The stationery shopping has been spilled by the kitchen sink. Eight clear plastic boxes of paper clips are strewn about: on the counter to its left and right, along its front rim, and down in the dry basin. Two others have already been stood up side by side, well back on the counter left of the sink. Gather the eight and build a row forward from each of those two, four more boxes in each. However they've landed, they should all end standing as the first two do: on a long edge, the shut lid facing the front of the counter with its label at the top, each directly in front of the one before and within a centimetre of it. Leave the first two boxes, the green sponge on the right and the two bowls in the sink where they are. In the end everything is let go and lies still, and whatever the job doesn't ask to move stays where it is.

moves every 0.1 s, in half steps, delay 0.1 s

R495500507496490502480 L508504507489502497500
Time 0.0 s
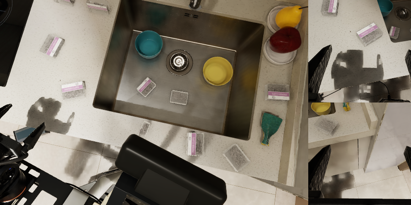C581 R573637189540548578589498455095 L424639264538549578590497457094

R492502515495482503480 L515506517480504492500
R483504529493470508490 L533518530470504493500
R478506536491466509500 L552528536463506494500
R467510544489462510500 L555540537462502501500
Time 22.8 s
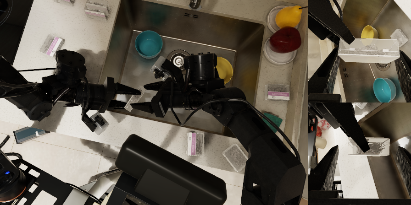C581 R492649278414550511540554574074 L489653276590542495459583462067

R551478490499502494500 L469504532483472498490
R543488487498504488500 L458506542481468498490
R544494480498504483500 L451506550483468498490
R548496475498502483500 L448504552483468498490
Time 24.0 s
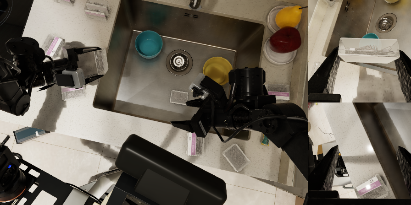C581 R521647264431571511556544570074 L463653306582541540511557419067

R548506466494502485500 L449506558486466494490
R548506466496502484500 L447508559484466495490
R548506466497502486500 L446506557485466492490
R551506467497502486500 L446506557485464492490
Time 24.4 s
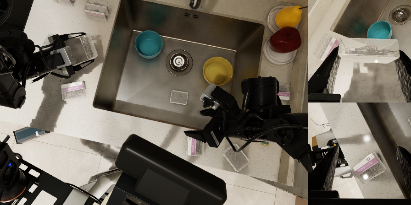C581 R530649258438578510561540568074 L454654317574542553533546417067

R551508467497502486500 L446510557484464495490
R548508466497502486500 L446508557485464492490
R548508466496502484500 L448506556485464492490
R548508466496502484500 L448510556485466492490
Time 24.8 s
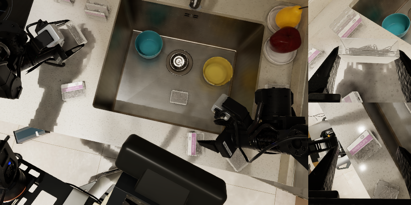C581 R539651252447584509566534567074 L444655328561545565556533424067

R548508466497502486500 L450510555486466491490
R548510466496502484500 L448512556486464491490
R544508468496502484500 L452514556485464492490
R539506471497502486500 L455516557485466492490
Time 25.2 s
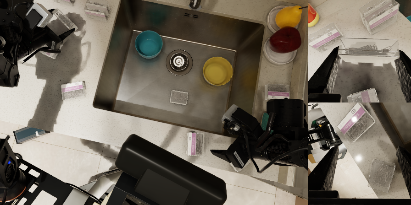C581 R548653246457590507570528566074 L434657339547549573576520438067

R534506474497502486500 L462518558486466489490
R528506476496502484500 L464522557486464489490
R524506481496502484500 L470526551486466489490
R522506482497502486500 L477526548486468489490
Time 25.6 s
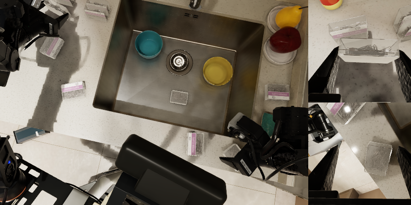C581 R554655242467594505573522565074 L427660350532554578590508458067

R519506484497502486500 L487524536486472491490
R517504485496502484500 L495522525487476493490
R514504488497502486500 L502524517493488495490
R511504490497502486500 L506524517
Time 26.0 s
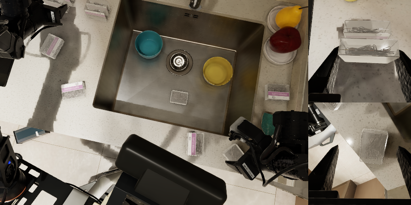C581 R558656239478597504576515563074 L426664356522559578596500473067

R509504491497500486500 L502524512
R508504489497500486500 L500520509
R508506489498502483500 L499514507
R508506489498500483500 L500508504
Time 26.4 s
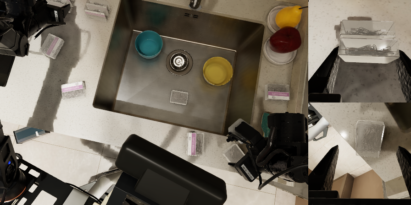C581 R561657238490599502579507561074 L426667357522559578596499473067

R506506490496500484500 L499504503501500502518
R507508492496502484500 L501502502501500502518
R501506493497500490500 L501500502500500500512
R497504495
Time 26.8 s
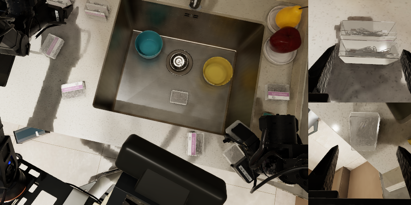C581 R563658237500600501580499560074 L426667358522559578596499473083

R498502496 L495494487
L491486473
L488472459
L487460457
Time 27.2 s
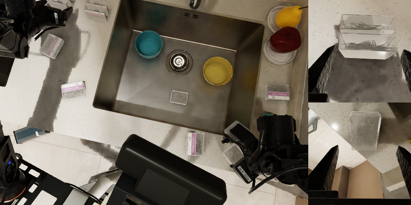C581 R563658237500600501580499561074 L425666354522560577596499473083

L490460463
L493464470
L494470476
L494472480
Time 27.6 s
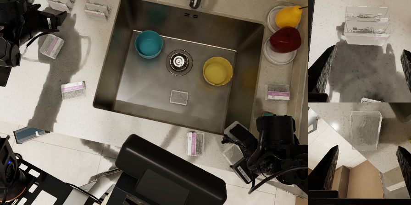C581 R562658236500600501579499561074 L424661348522559577596499473083

L494478485
L495482487
L495486487
L494486485
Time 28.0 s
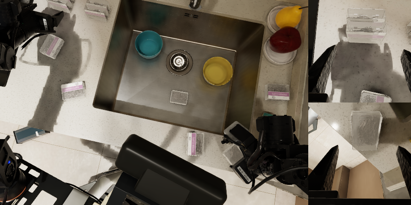C581 R562658236500600501579499561074 L423658346522558578596499473083

L496486484
L496488488
L498492492
L497496495
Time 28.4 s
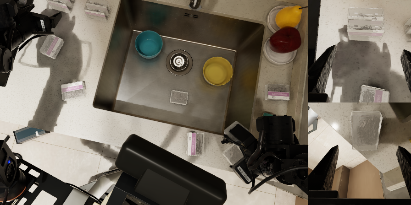C581 R562658236500600501579499561074 L423655344522558578596499473083

L498500496
L498500496
L500500496
hold
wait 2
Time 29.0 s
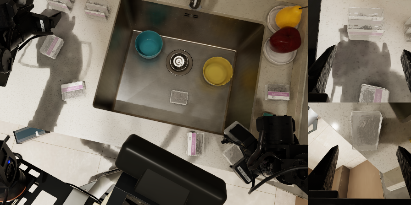C581 R562658236500600501579499561074 L423655344522559578596499473083

hold
R501518497 L500500496497508508506
R503536494 L499498494495514516506
R503552492498502501500 L501492493492520520500
R503556494 L504484495491526522500
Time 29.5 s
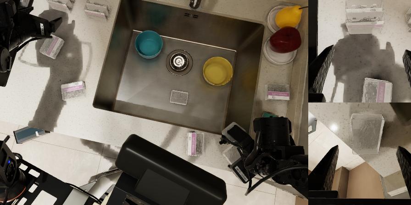C581 R562662236500600502579499561074 L422657341523564573594506466088

R502550495 L503484494492526524500
R502540495 L503484494492526524500
R503528496 L504488491491528522500
R502520499 L504488491491528522500
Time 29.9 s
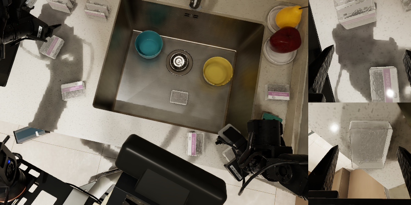C581 R562671235500600501580499560074 L423656338525575562581520444088

R503512501500500500462 L503492489490526525500
R503504501500500500462 L506492490490526525500
R503502501500500500476 L506494490492526524500
R502500499500500500489 L506494490491528522500
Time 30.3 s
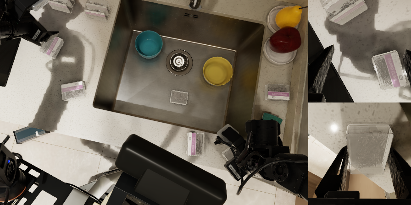C581 R562673235500600501580499560048 L423655335522583551563528428088

R503500501500500500489 L505496488490528523500
R503500501500500500489 L505498488490526525500
R502490499 L507500487489526526500
R502478499 L509500486488528524500
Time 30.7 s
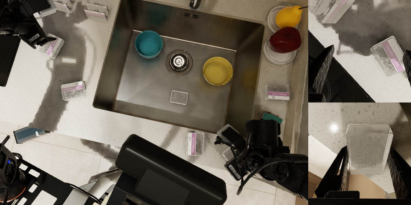C581 R562673235500600500580500560048 L423655332516589542544531416088

R500458500 L510500488490528523500
R501440506 L507504487488526524500
R501432511 L505506488489526522500
R500436509 L506506490490522519500
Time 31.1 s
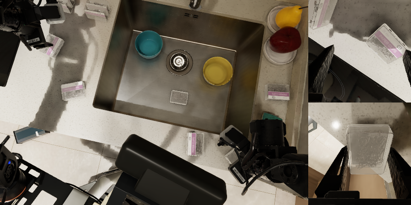C581 R563664234500600498580501560048 L424655328506595531518530406088

R499448507 L505506493492516515500
R498470505 L507508492491520518500
R498486505 L503508489488526524500
R499494503 L506508486486528525500
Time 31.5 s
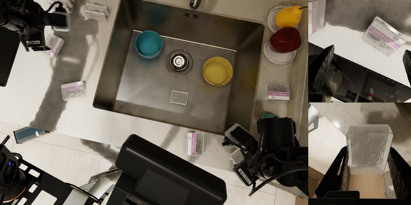C581 R563658235500600499580500560048 L424655325496597525499525403088

R499494503 L507510487488528524500
R499494503 L507510487488528524500
R499494503 L507510487488528524500
R499496503 L506508495491516514500
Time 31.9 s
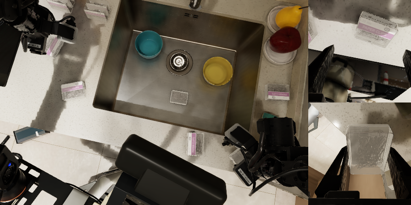C581 R563658235500600500580500560048 L424656322483597519476515404088

L506510495491516514500
L501510493489524522500
L504512491489524522500
L505510493490522519500
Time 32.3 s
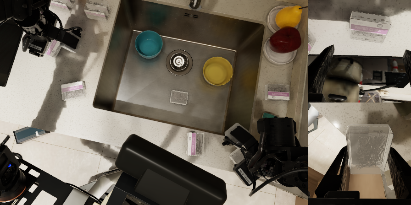C581 R563658235500600500580500560048 L424657321473595516462505408088

L505508497494512510500
L505506502
L502504504
L502504504
